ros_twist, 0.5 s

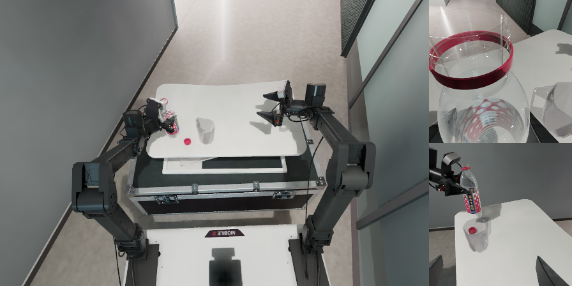R 449 -167 233, 35 92 -19, 93 -36 -3, 87. L 477 205 169, 81 -49 -32, -52 -86 0, 63. Camera -161 13 904, 55 1 -83, -3 -100 -3

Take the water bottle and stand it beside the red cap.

right_twist: {linear: {x: 0.000, y: 0.000, z: 0.000}, angular: {x: 0.00, y: 0.00, z: 0.00}}
right_gripper: {position: 0.088}
left_twist: {linear: {x: -0.001, y: 0.000, z: -0.013}, angular: {x: 0.00, y: 0.00, z: 0.00}}
left_gripper: {position: 0.057}
